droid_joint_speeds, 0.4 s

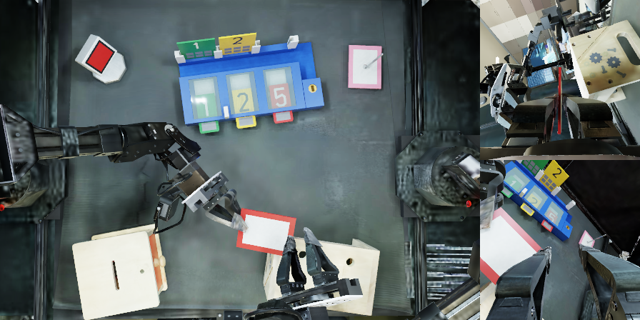R joints 41 18 -5 -56 112 74, -101 -108 254, 89 15 -42, 41 -66 63, 30. L joints 12 21 30 -111 70 -108, -91 -20 170, -77 -63 -4, 22 -21 -95, 2. Camera -1 1 853, 5 -2 -100, 0 -100 2

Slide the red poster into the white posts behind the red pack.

[0.00, 0.00, 0.00, 0.00, 0.00, 0.00, 0.53, 0.36, -0.04, -0.03, 0.39, 0.17, 0.26, 1.00]
